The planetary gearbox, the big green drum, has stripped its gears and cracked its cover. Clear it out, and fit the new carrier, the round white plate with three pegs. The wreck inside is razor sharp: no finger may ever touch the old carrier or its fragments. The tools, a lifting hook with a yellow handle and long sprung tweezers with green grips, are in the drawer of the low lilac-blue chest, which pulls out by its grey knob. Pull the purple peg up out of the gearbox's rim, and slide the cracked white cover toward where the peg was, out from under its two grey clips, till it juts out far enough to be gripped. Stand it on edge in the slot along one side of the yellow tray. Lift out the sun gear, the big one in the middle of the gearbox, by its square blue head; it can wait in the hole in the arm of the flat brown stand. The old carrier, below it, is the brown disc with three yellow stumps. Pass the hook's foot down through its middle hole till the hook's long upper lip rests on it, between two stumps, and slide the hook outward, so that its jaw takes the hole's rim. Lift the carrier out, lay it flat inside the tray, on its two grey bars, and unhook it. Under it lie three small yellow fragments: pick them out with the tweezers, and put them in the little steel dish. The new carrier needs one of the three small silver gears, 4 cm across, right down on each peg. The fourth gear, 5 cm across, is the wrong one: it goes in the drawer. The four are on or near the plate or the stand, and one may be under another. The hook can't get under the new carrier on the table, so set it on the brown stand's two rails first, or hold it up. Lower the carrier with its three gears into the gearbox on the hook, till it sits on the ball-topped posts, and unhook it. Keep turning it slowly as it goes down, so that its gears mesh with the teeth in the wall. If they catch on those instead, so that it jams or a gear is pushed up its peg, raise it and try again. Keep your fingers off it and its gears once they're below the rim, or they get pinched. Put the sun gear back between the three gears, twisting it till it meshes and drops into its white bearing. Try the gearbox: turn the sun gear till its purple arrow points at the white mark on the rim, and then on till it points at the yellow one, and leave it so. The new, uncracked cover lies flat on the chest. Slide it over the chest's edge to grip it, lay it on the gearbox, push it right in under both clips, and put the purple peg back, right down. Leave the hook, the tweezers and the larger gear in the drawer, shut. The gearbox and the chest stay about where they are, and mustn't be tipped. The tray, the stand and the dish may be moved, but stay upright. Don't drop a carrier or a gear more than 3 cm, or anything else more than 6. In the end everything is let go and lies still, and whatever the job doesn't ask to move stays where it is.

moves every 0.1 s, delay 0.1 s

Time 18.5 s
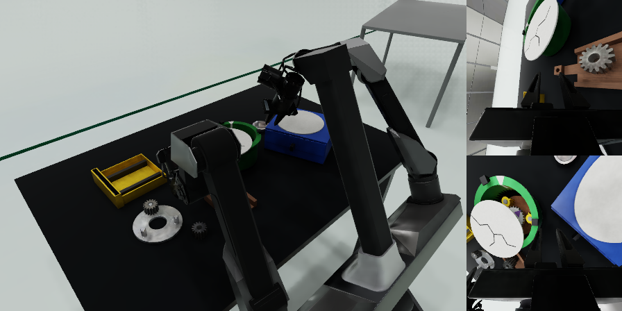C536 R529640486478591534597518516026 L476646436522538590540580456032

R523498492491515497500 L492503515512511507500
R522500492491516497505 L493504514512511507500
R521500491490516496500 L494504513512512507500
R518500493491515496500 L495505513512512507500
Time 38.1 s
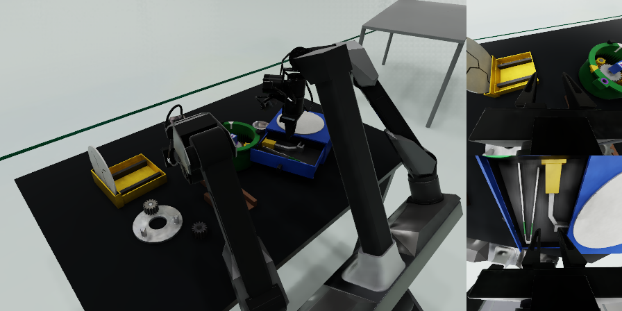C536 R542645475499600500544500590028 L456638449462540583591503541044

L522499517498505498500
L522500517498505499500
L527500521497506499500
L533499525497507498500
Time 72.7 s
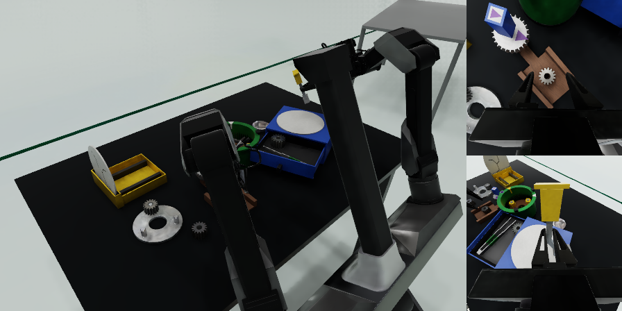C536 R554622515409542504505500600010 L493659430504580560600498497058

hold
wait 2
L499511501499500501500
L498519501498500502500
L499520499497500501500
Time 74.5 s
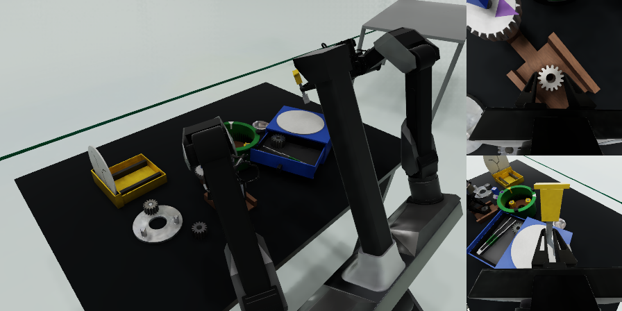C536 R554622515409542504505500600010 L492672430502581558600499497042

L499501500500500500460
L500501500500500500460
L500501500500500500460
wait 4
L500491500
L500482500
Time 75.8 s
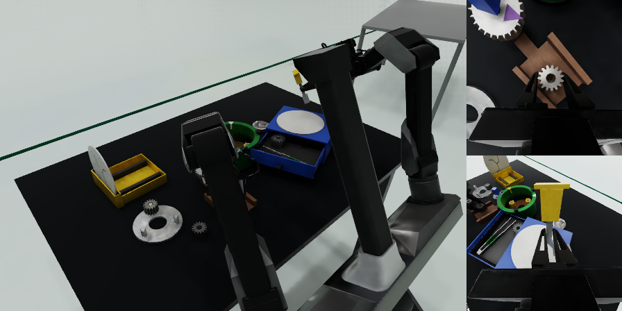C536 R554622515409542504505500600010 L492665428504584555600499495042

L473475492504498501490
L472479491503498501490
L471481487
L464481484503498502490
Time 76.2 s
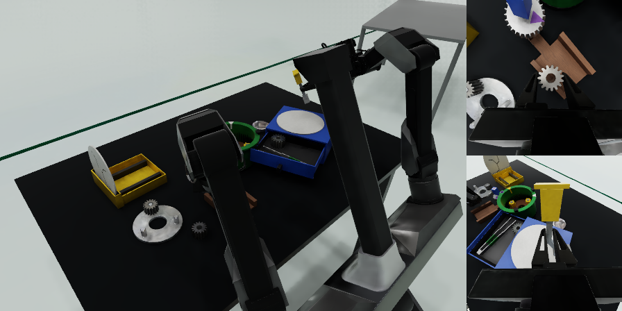C536 R554622515409542504505500600010 L481659422505583555600498494042

L474483491503498502490
L475485489503498502490
L472485486503500501490
L464484482502498502490
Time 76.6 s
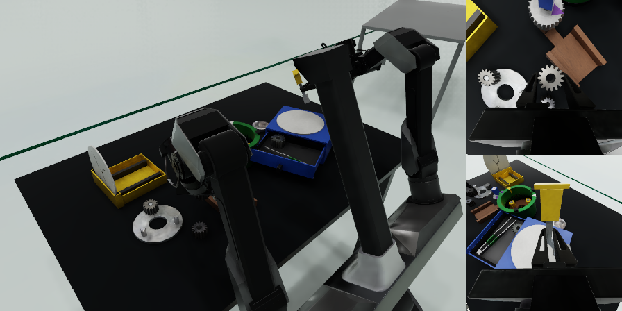C536 R554622515409542504505500600010 L471656416505583556600498494042

L474486490502498502490
L475491489502499502490
L475494487
L474496486
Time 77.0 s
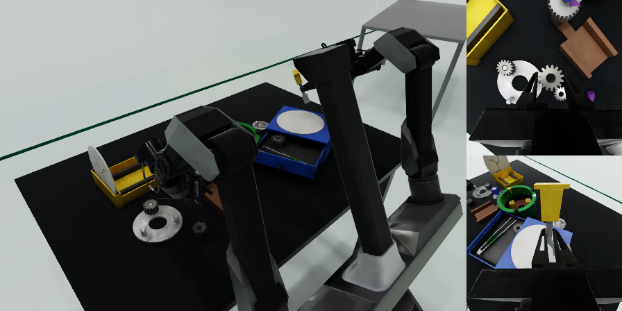C536 R554622515409542504505500600010 L461654410504582557600499494042

L483504492
L490509497
L495509499
L498508499
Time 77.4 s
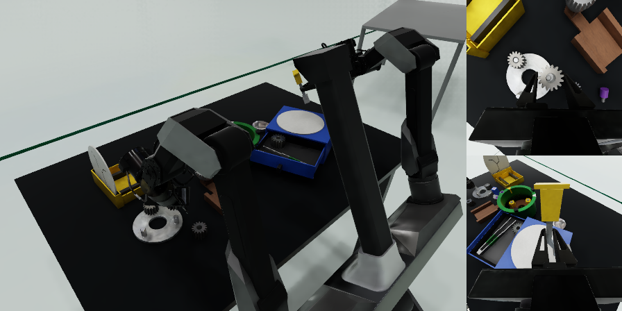C536 R554622515409542504505500600010 L457657407503582557600499495042

L499506501
L500504502
L500504502
L500503502
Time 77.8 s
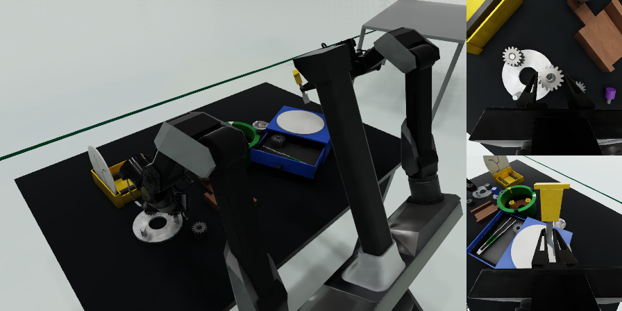C536 R554622515409542504505500600010 L456661407503582557600499495042

L500504502
L500504502
hold
L500497502
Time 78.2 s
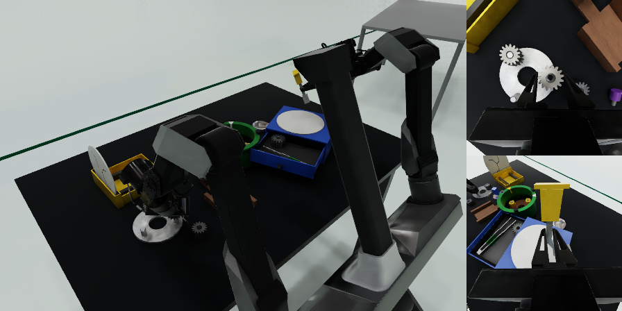C536 R554622515409542504505500600010 L456664407503582557600499496042

L500495502
L500495502
L500495503
L500495503
L500495502
L500496502
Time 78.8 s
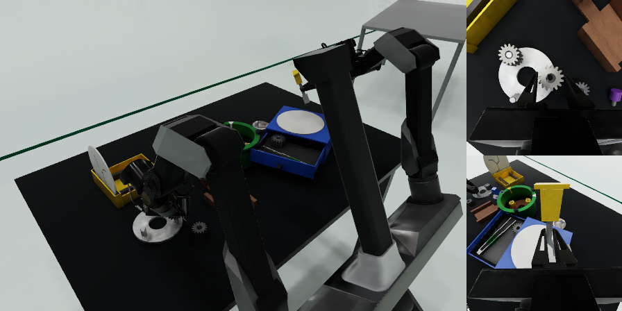C536 R554622515409542504505500600010 L456663407503582557600499495042

L500498501
L500499501
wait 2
L501502499
L502504499
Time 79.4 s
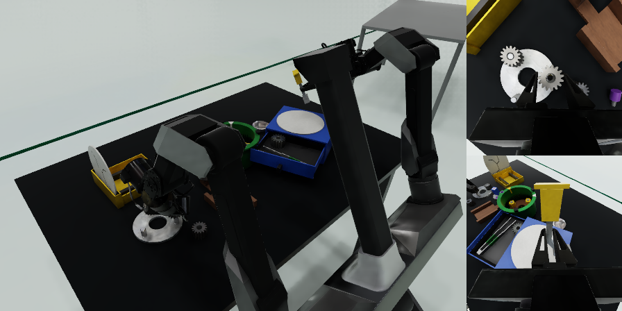C536 R554622515409542504505500600010 L456662408502582558600500495042

L503506498
L502508498
L501509499
L501509499
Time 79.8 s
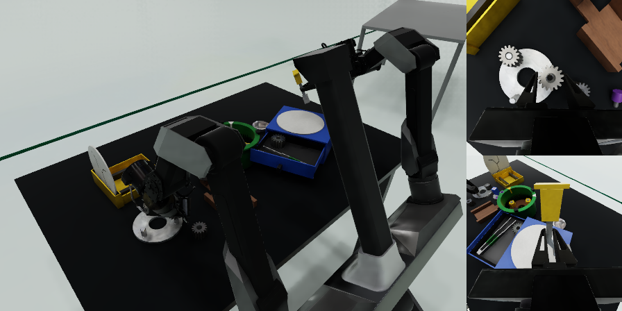C536 R554622515409542504505500600010 L456664407502581558600501495042

L501509499
L501510498
L501508498
L502508497
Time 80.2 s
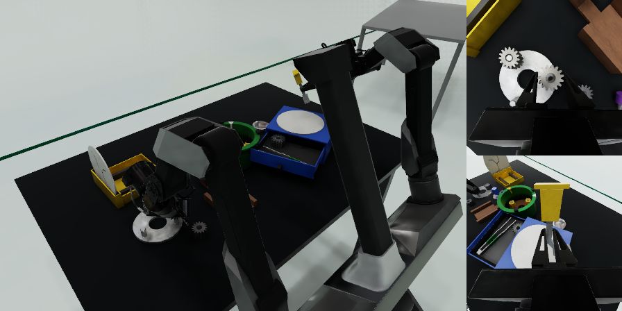C536 R554622515409542504505500600010 L456664408502580560600502494042

L502508496
L502508496
L502508496
L502508496
L502507496
L502507497
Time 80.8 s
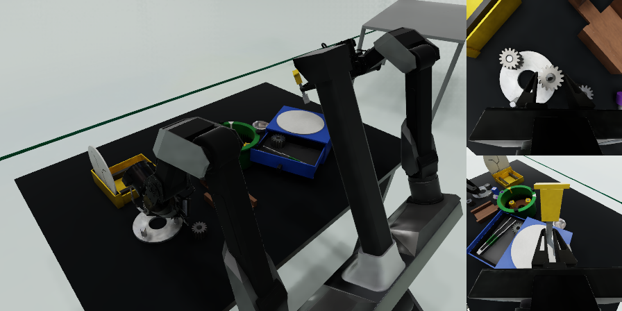C536 R554622515409542504505500600010 L456664409502580560600502494042

L502507497
L502507497
L502507497
L502507497
L502507497
L502507497
L502507497
L502500496
L502494496
L502487497
L500481499
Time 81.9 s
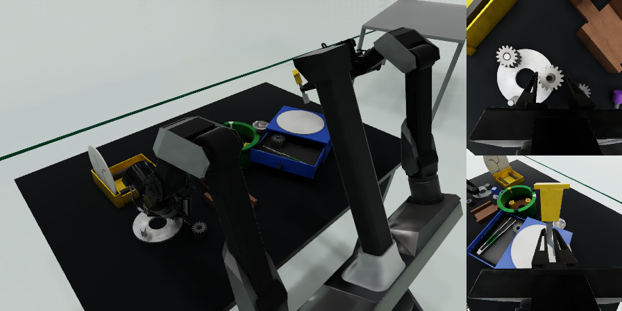C536 R554622515409542504505500600010 L458664407505582557600498495042

L497477502
L496475503503500503490
L497487502502500503490
L498497502
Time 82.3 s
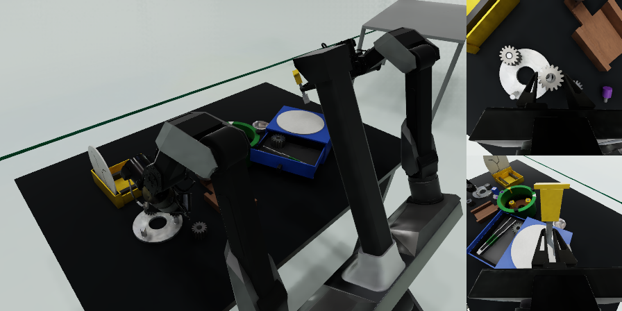C536 R554622515409542504505500600010 L458659407504582557600499495042

L498502501
L499504500
L499505501
L499505501
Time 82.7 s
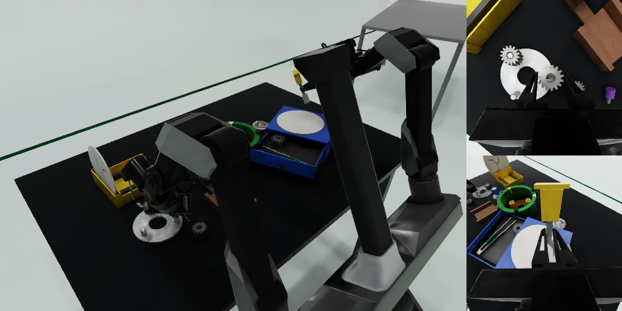C536 R554622515409542504505500600010 L457661407503582557600500495042

L499504501
hold
L499498501
L499497502
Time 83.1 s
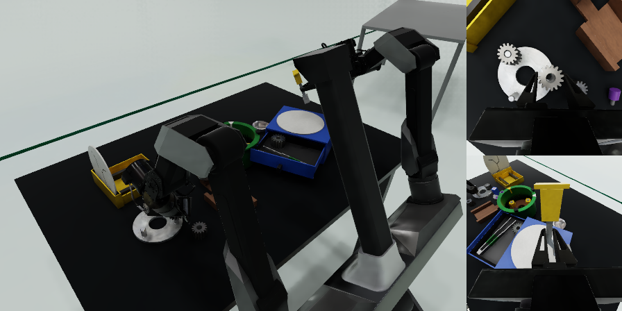C536 R554622515409542504505500600010 L457663406503582557600500495042

L499497502
L499497502
L499496501
L499497501
L500497501
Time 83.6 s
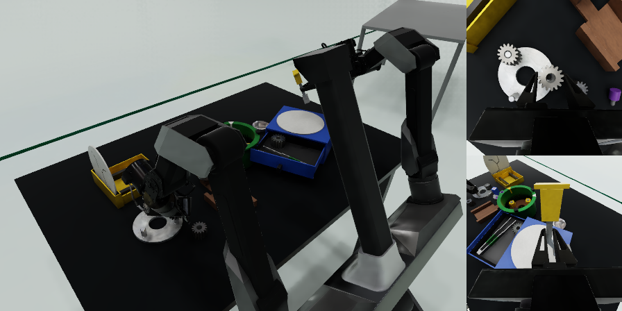C536 R554622515409542504505500600010 L457663407503582557600500495042

L500498501
hold
hold
hold
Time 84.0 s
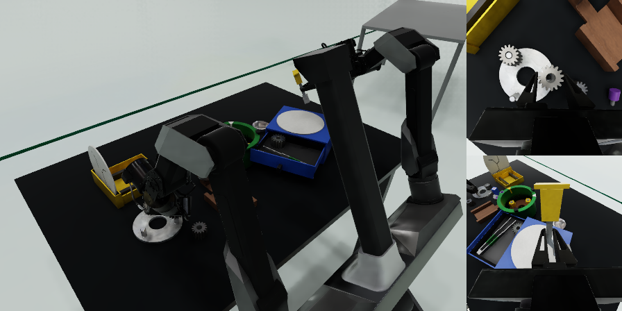C536 R554622515409542504505500600010 L457662407502582557600501495042

L500501500
L499503500501500500490
L500506499
L501508499
L501508499
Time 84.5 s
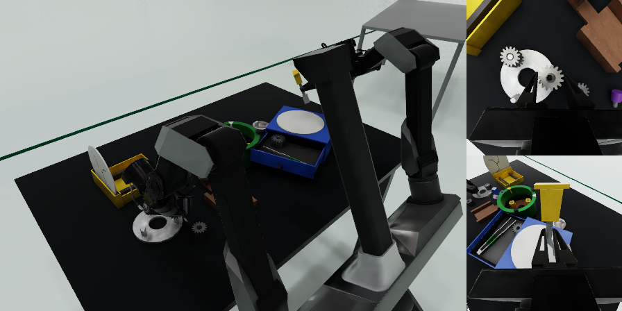C536 R554622515409542504505500600010 L457663407502581559600502495042

L501509499
L500508499
L501509499
L501507499
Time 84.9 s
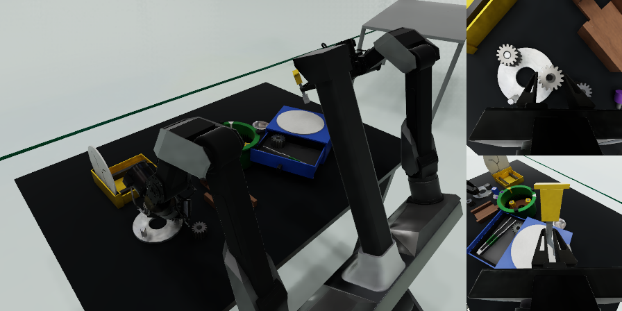C536 R554622515409542504505500600010 L457665407501581559600502495042

L500505499
L501505498
L501506498
L501506498
L501505498
L501504498
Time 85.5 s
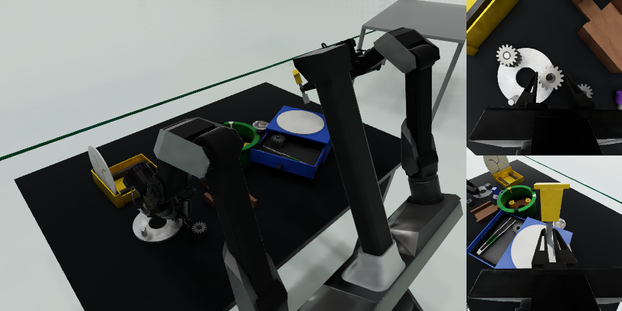C536 R554622515409542504505500600010 L457666407502581559600501495042

hold
hold
hold
L500502501
L499505501
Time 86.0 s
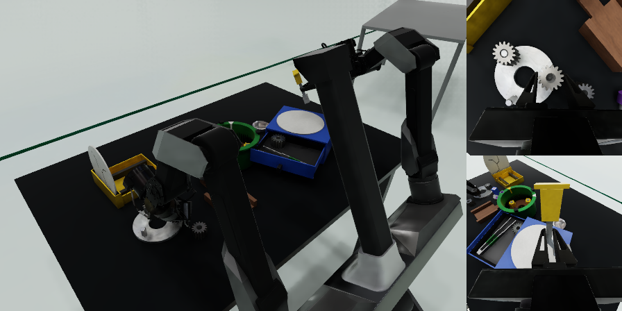C536 R554622515409542504505500600010 L457667407502581559600501495042

L500505501
L500506502
L499507503
L499505502
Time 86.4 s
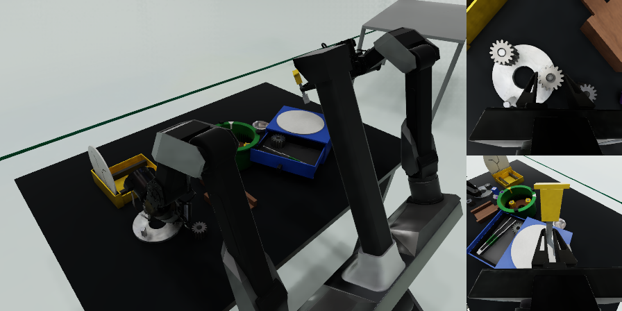C536 R554622515409542504505500600010 L457669407502581558600501495042

L500503501501500500514
L500500501501500500513
L500500501500500500511
hold
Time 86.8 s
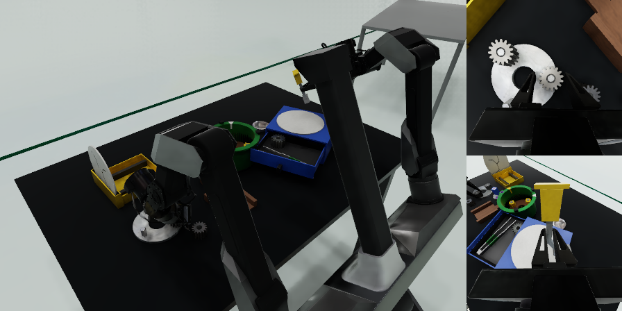C536 R554622515409542504505500600010 L456670408502581559600502495053

hold
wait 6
L500488501
L500477500
L501470500
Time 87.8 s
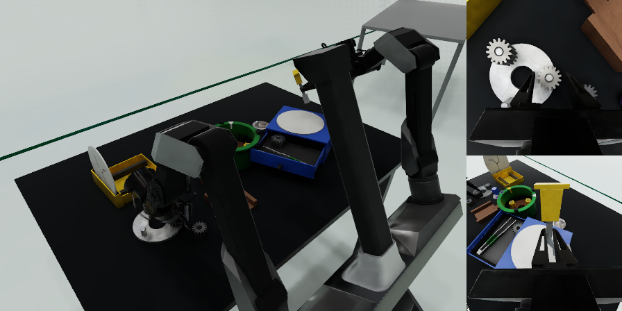C536 R554622515409542504505500600010 L457667407503582558600500495053

L502471499
L514476492502499501500
L523479486
L523485486
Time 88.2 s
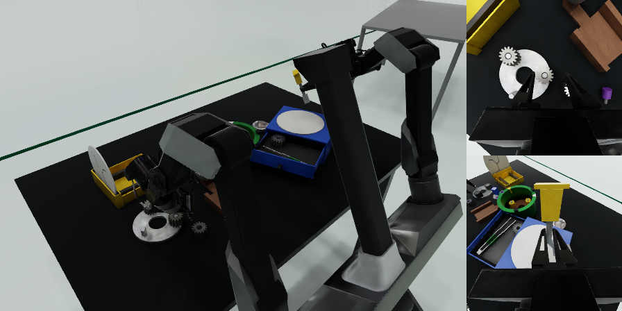C536 R554622515409542504505500600010 L462658405503581559600500496053

L522487487
L522490487500499500500
L521492487
L513494492
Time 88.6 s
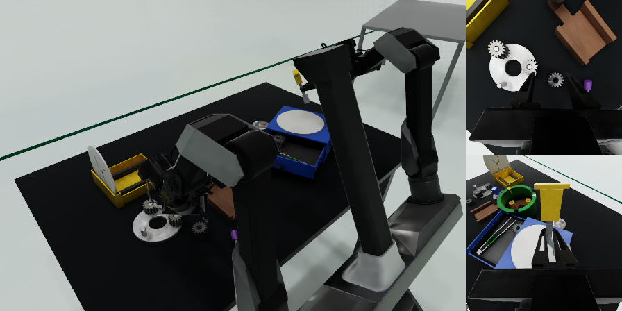C536 R554622515409542504505500600010 L470654400502581559600500497053

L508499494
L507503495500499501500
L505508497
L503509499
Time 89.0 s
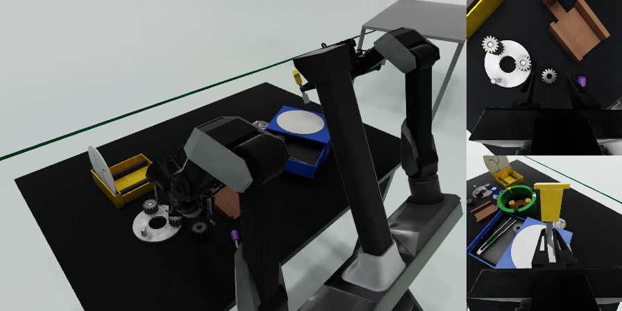C536 R554622515409542504505500600010 L473655399501581559600500497053

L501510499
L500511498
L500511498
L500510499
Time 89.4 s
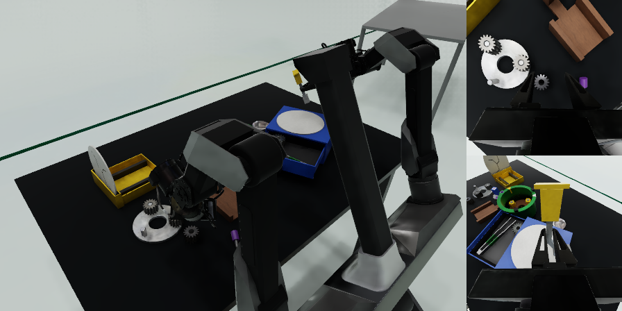C536 R554622515409542504505500600010 L473658399501580560600501497053

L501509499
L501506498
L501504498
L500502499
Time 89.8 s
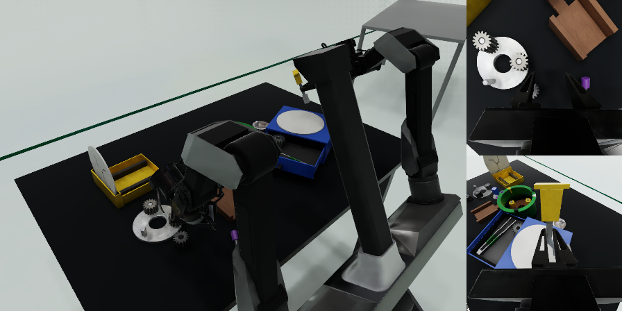C536 R554622515409542504505500600010 L473660399501580559600501497053

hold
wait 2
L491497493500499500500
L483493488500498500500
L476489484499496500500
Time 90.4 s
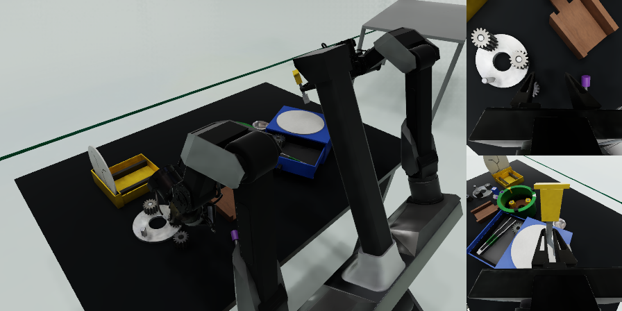C536 R554622515409542504505500600010 L471659396502581559600499498053

L476488485499496501500
L478489487500496501500
L486492492
L491498494
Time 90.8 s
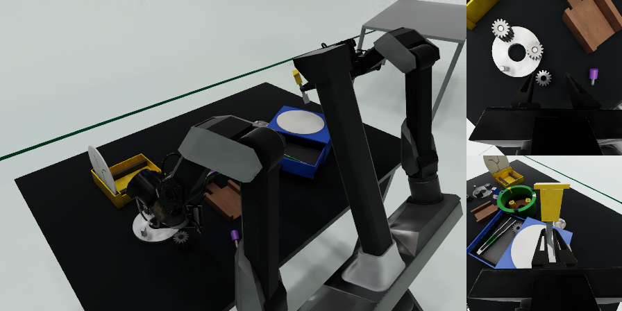C536 R554622515409542504505500600010 L464656391500581558600499502053

L493502495500499500500
L495507497
L498509499
L500509499
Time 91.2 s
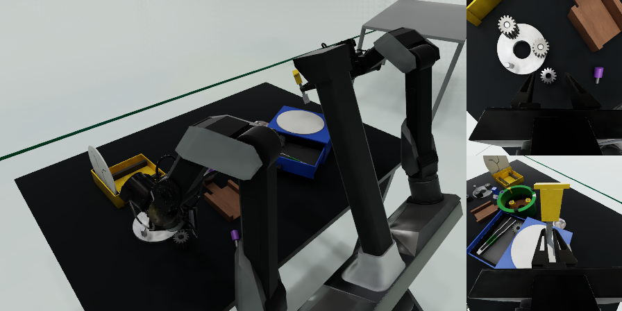C536 R554622515409542504505500600010 L462657390498581559600500503053

L501509499
L501509500
L501509500
L501508500
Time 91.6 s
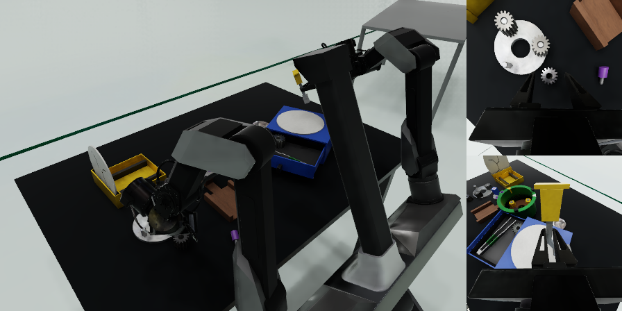C536 R554622515409542504505500600010 L462660390498581559600500503053

L501505500
L500502500
hold
hold
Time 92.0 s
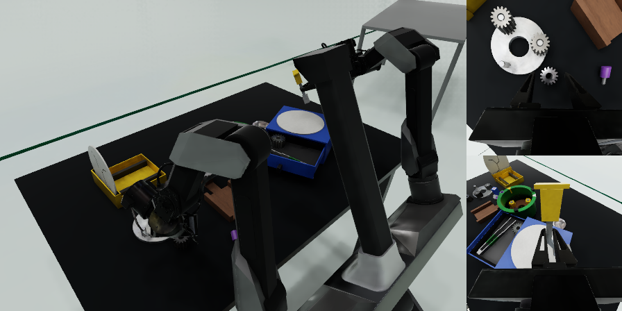C536 R554622515409542504505500600010 L462662390499581559600499503053

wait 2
L500509500
L501516500
L503516499
L503513499
L501512500
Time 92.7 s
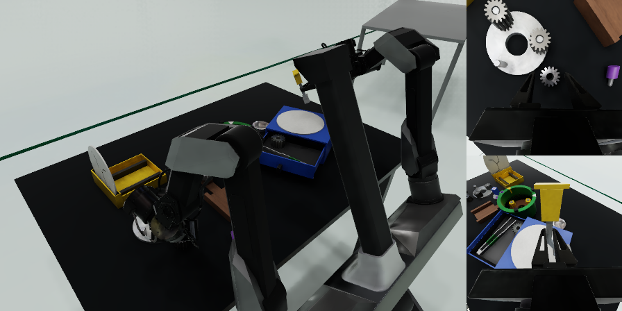C536 R554622515409542504505500600010 L462666390498581559600500503053

L501512499
L501508499
L501507499
L501507500
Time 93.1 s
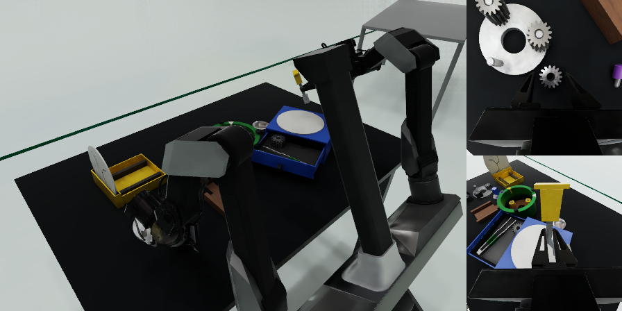C536 R554622515409542504505500600010 L462669390498581559600500503053

L502509500
L502509500
L501507499
L501504499500499499460
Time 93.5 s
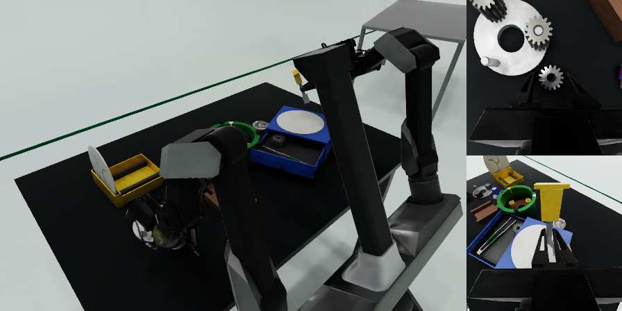C536 R554622515409542504505500600010 L462672390499581559600500503053

L500501500500499500460
L500500500500500500460
L500500500500500500460
L500500500500500500460
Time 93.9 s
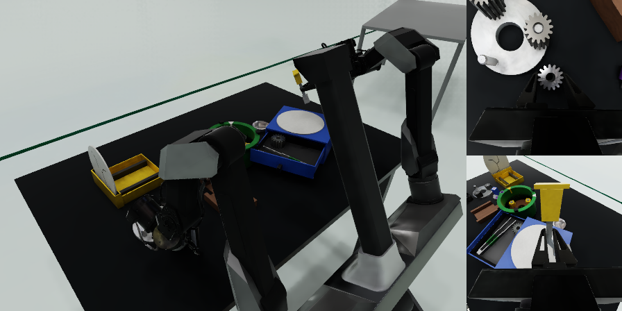C536 R554622515409542504505500600010 L462672390498581559600499503042

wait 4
L500491500
L500482500
L498472501
L493464504502500503490
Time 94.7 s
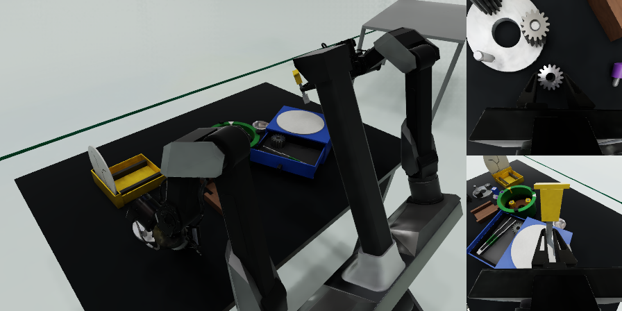C536 R554622515409542504505500600010 L463669389501583556600496505042

L480463508503500504490
L469466510503501504490
L462473510502500503490
L462479509
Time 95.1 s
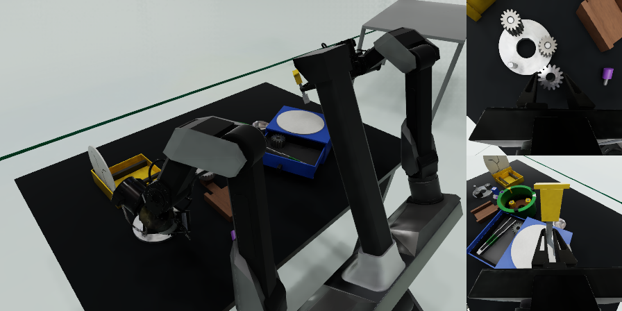C536 R554622515409542504505500600010 L454657391499581558600499504042

L462483508
L475489506
L475494505
L475496505
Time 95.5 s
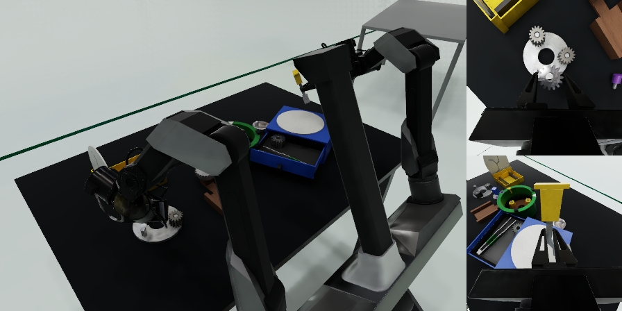C536 R554622515409542504505500600010 L444653393499582558600498504042

L476496505
L486506503
L493511502
L497510501
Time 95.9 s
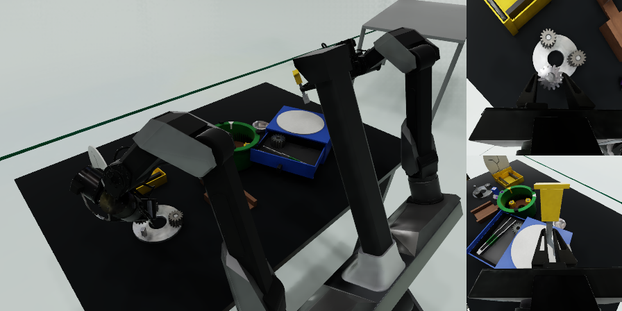C536 R554622515409542504505500600010 L437655395498581558600500504042

L499509500
L500508501
L500508502
L501507502
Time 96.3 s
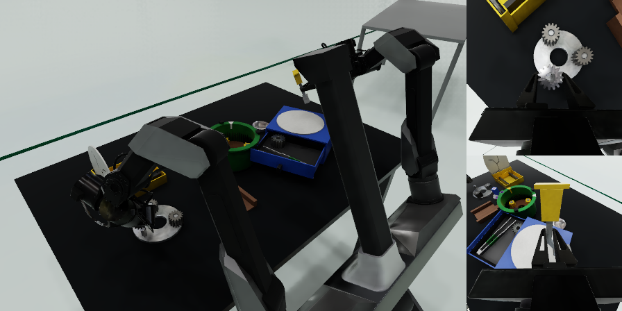C536 R554622515409542504505500600010 L437659394498581558600500504042

L500506501
L500505501
L500505501
L500503502
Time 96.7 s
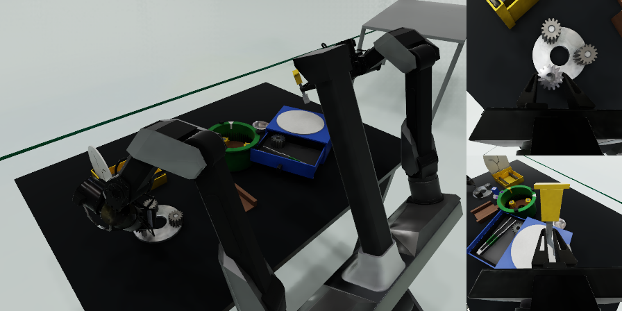C536 R554622515409542504505500600010 L437662394498581558600499504042

hold
L500498502
L500498501
L500497501
L500497501
L500497501
L500498501
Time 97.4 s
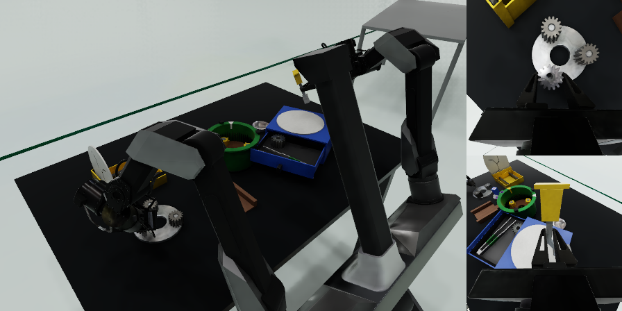C536 R554622515409542504505500600010 L437662394498581558600499504042

hold
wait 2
L500501501
L501503503501501500490
L502506502
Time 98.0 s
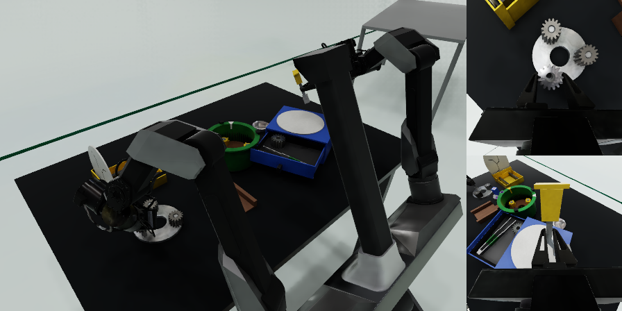C536 R554622515409542504505500600010 L436662395498581559600500504042

L502508500
L502510499
L501510500
L501510500
